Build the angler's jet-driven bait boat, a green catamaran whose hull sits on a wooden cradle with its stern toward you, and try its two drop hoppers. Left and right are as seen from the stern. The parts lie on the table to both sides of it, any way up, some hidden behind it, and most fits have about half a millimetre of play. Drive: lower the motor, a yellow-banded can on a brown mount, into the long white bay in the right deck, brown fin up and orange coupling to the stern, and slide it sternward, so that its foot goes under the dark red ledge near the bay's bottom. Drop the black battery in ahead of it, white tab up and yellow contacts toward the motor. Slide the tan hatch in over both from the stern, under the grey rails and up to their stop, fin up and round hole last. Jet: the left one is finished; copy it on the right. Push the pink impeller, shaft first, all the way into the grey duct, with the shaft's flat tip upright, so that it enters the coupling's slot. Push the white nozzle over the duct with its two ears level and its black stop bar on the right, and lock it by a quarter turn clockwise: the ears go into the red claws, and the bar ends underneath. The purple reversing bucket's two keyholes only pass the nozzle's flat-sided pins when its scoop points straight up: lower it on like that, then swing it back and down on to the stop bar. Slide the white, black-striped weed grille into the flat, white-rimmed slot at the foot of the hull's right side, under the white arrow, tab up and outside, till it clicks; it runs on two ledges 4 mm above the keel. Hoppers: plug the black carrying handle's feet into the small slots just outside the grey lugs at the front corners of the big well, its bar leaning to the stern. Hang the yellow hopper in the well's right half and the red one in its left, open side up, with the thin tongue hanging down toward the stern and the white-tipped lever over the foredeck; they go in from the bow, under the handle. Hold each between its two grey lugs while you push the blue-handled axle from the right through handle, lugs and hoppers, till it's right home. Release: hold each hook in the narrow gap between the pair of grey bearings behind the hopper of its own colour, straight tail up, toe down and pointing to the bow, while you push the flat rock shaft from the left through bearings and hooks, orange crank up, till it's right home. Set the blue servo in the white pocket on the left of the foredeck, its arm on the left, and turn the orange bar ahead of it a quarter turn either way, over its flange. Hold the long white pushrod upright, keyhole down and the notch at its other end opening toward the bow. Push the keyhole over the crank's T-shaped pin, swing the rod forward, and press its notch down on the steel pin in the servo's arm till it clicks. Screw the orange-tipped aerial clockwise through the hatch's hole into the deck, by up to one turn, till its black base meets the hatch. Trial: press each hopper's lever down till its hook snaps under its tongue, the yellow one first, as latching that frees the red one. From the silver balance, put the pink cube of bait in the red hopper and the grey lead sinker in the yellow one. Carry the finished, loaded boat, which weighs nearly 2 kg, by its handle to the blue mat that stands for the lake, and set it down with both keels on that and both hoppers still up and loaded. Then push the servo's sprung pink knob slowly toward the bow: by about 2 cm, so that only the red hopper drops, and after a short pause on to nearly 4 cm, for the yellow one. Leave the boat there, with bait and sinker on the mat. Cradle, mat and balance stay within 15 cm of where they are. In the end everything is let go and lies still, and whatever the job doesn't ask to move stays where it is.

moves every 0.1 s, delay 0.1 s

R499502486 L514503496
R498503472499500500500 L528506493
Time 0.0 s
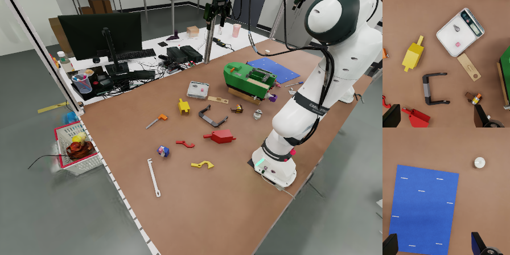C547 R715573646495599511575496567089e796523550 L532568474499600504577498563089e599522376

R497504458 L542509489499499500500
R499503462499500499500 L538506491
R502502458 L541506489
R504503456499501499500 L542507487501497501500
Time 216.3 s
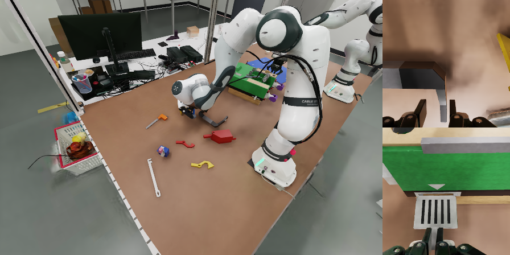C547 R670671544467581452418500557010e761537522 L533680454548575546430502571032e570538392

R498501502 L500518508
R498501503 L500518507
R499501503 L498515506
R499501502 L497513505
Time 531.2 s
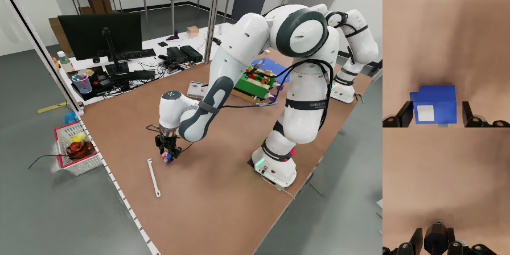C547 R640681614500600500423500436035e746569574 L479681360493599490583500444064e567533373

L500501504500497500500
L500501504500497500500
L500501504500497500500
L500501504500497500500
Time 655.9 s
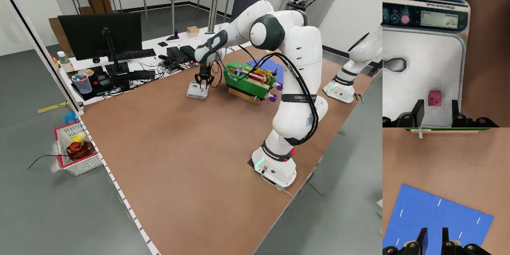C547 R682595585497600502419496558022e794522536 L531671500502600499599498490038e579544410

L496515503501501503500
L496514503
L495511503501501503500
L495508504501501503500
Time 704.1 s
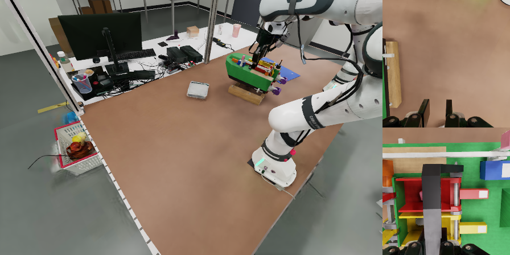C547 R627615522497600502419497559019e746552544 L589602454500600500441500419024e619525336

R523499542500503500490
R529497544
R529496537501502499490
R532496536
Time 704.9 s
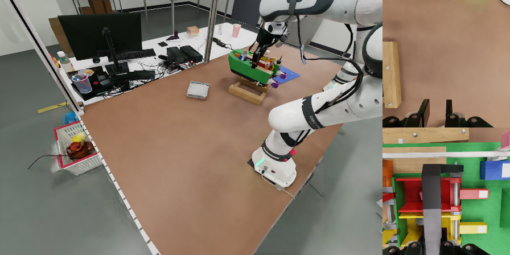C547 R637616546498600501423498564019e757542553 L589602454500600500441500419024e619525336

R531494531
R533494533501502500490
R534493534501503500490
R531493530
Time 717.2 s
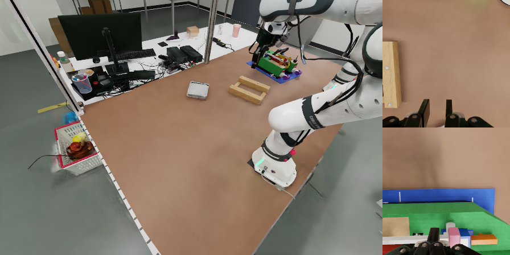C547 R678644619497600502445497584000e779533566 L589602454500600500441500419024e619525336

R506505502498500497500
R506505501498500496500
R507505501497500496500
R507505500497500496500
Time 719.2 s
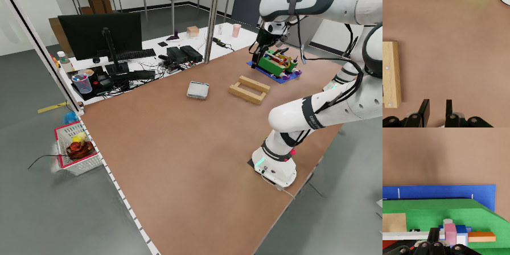C547 R679644622500600500446500584000e777535569 L589602454500600500441500419024e619525336

R492503509
R493503509
R493503509
R493503510
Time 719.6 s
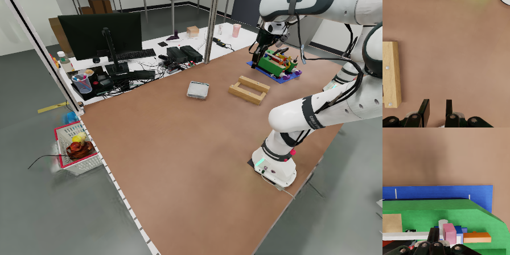C547 R677644623500600500446500584000e776536570 L589602454500600500441500419024e619525336

R493504510
R494503508
R495503506
R496503505
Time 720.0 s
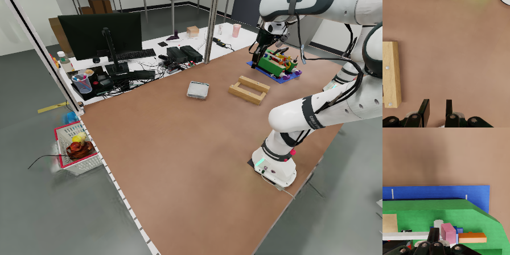C547 R676644625500600500446500584000e776537571 L589602454500600500441500419024e619525336

R496503504
R497503504
R497502503
R498502502
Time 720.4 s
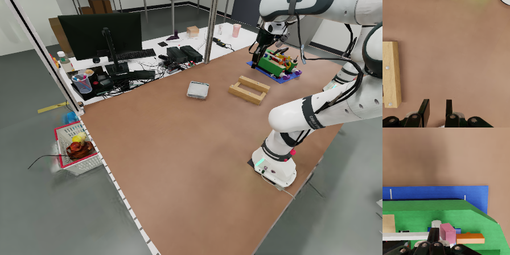C547 R676645625500600500445500584000e775538572 L589602454500600500441500419024e619525336

hold
hold
hold
hold
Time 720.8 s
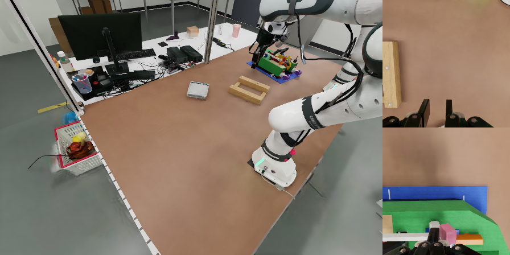C547 R675645626500600500445500584000e775539572 L589602454500600500441500419024e619525336

hold
R500500501
R499500502
R498501504
R497501505
R496502505
R496503505
R496503505
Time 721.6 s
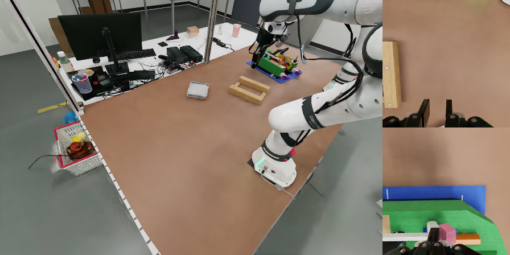C547 R675645627500600500445500584000e774539573 L589602454500600500441500419024e619525336

R496503505
R496503505
R496503505
R497503504
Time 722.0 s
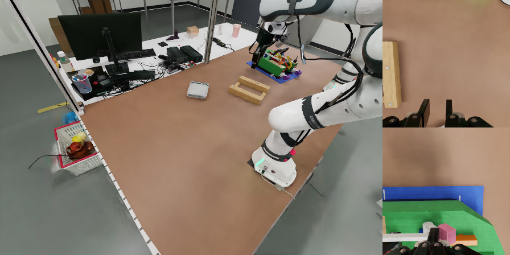C547 R674646628500600500445500584000e773541574 L589602454500600500441500419024e619525336

R498502503
R499501502
R499501501
hold
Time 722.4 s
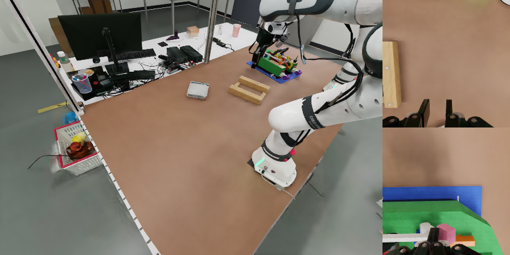C547 R673647629500600500446500584000e773541575 L589602454500600500441500419024e619525336

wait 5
R503497495
R506495491
R509493486
R512492481
R515492477
R518493475
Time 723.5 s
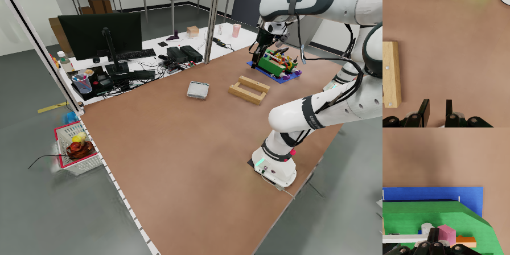C547 R673646628501600500445500583000e773541574 L589602454500600500441500419024e619525336

R518491475
R517488477
R514475482499502502500
R511463487499502503500
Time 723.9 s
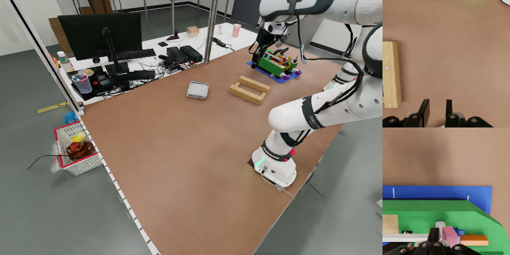C547 R676645623502600500444501583000e775537570 L589602454500600500441500419024e619525336

R522450489499502502500
R534441490
R546448491
R553459490
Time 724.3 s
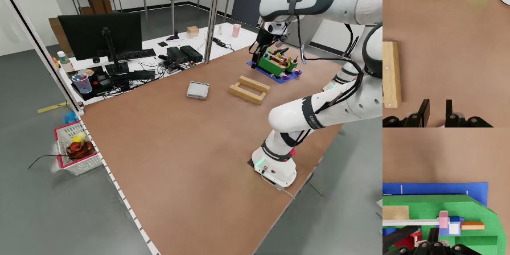C547 R679632623500600501445500584000e779533565 L589602454500600500441500419024e619525336

R557471488
R545484487
R547490487
R549492487
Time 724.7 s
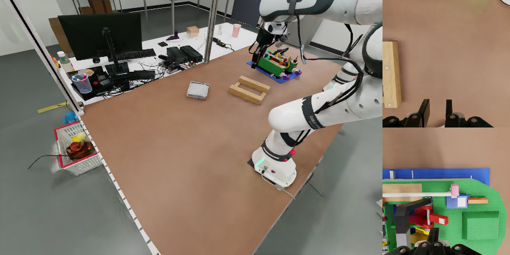C547 R691622624500600500445500584000e787527557 L589602454500600500441500419024e619525336

R556492488
R546493490
R548494490
R550496489
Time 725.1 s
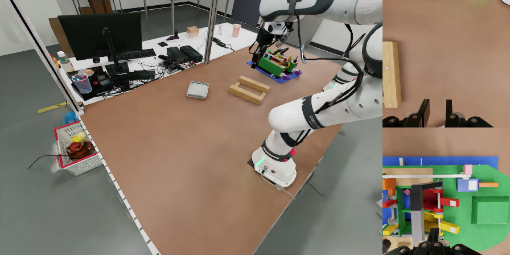C547 R702619624501600500445501583000e792524550 L589602454500600500441500419024e619525336

R553497489
R545498490
R541499490
R536501490
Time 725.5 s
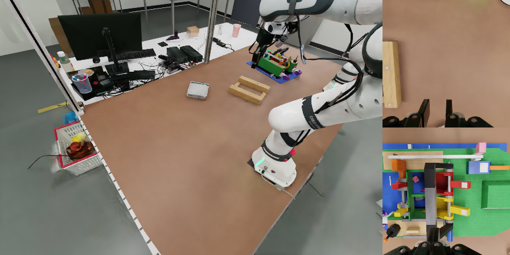C547 R714618624502600499445501583000e797522543 L589602454500600500441500419024e619525336

R532502490
R529503491
R524502492
R520502493
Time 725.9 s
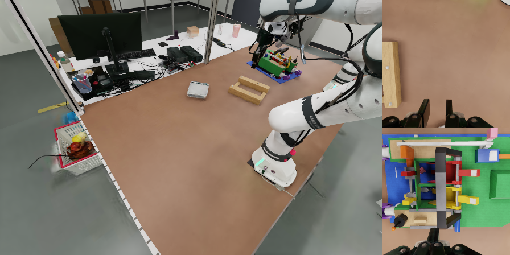C547 R722618623502600499445502583000e800521539 L589602454500600500441500419024e619525336

R518502493501501503500
R517503493501501503500
R516503494501501503500
R516503494501501503500
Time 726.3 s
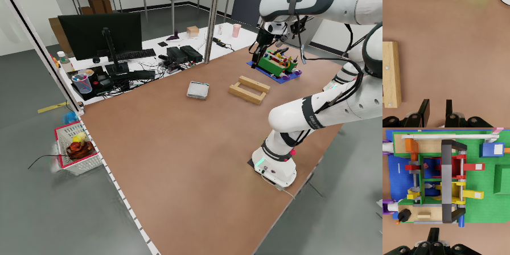C547 R726618623502600499445502583000e801521536 L589602454500600500441500419024e619525336

R512503495501501503500
R509503495501502503500
R506503495501502503500
R505503495501501503500
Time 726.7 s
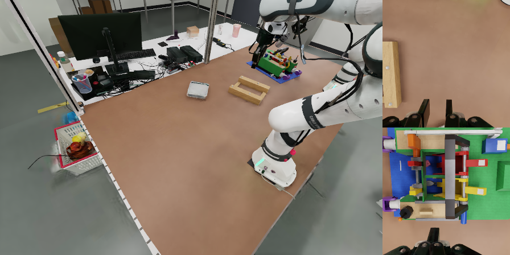C547 R728618623502600499445502583000e802521534 L589602454500600500441500419024e619525336

R505503495501501503500
R505503495501501503500
R505502496
R504501497
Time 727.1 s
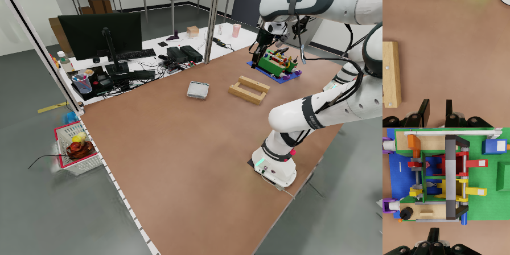C547 R729618622500600499445501584000e802521533 L589602454500600500441500419024e619525336

R502500498
hold
hold
R498500501
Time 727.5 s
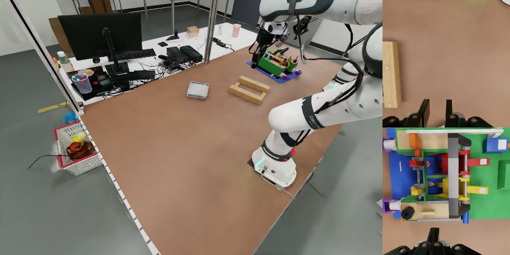C547 R730618621500600500445500584000e803520531 L589602454500600500441500419024e619525336

R498500501
R498500501
R498500501
R498500501
R498500501
R498500501
R500488498499500500540 L500500500500500500540
R502479495499500500540 L500500500500500500540
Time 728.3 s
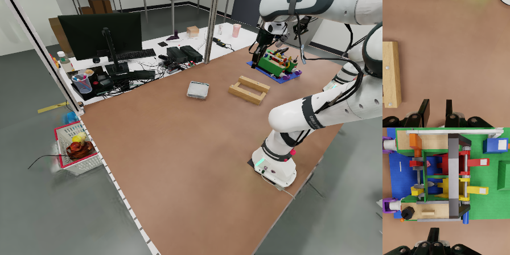C547 R730618621500600500445499584001e803521530 L589602454500600500441500419025e619525336

R504472493499500499540 L500501500500500500540
R506476492499500499540 L500501500500500500540
R508476491499500499540 L500500500500500500540
R509479491499500499540 L500500500500500500534
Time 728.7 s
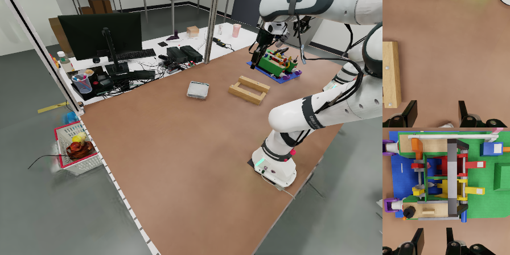C547 R729613621499600501445499584037e804521529 L589602454500600500441500419059e619525336

R509481491499501499540 L500500500500500500525
R509482492499501499538 L500500500500500500516
R508484493498501499528 L500500500500500500507
R508485493498500499518
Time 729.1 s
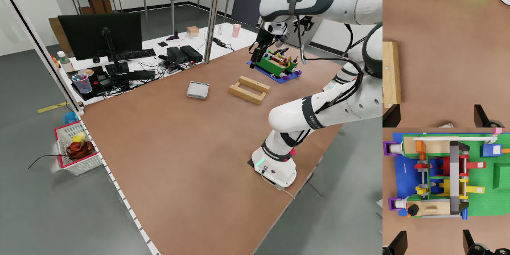C547 R730608619499600501445499584076e805521526 L589602454500600500441500419089e619525336

R508486494498500499508
R508486494
R507488494
R507491494
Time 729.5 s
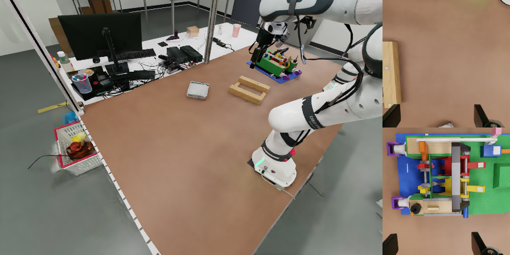C547 R730605619499600501445499584089e805521525 L589602454500600500441500419089e619525336

R506493495
R506495495
R506495496
R506495496
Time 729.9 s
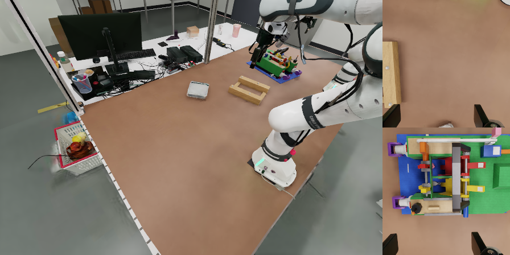C547 R731604618499600500445499584089e805521525 L589602454500600500441500419089e619525336

R505496497
R503497497
R501499498
hold
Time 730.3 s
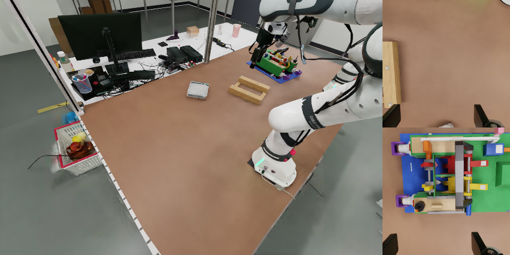C547 R732603618500600499445501584089e806521525 L589602454500600500441500419089e619525336

hold
hold
hold
hold
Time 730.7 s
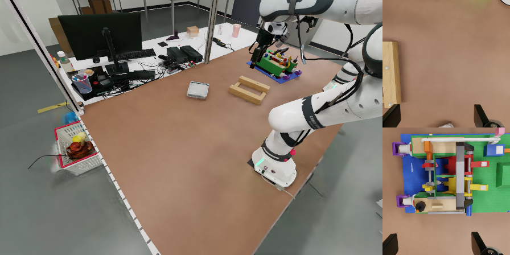C547 R732603617500600499445501584089e806521524 L589602454500600500441500419089e619525336

hold
hold
hold
hold
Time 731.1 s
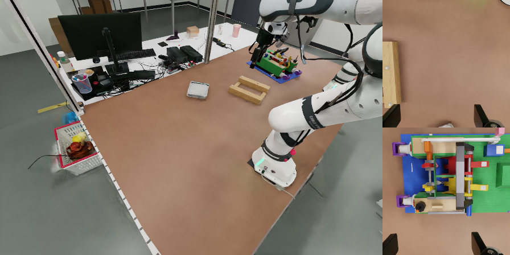C547 R732603617500600499445501584089e806521524 L589602454500600500441500419089e619525336

hold
hold
hold
hold
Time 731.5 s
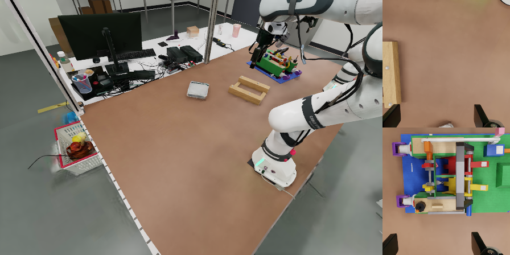C547 R732603617500600499445501584089e806521524 L589602454500600500441500419089e619525336

hold
hold
hold
hold
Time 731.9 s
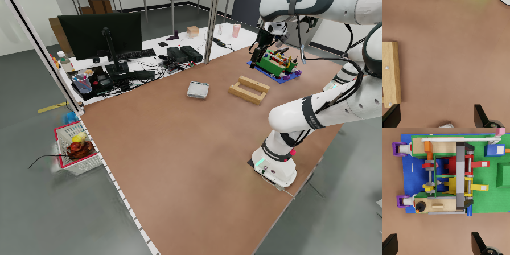C547 R732603617500600499445501584089e806521524 L589602454500600500441500419089e619525336

done
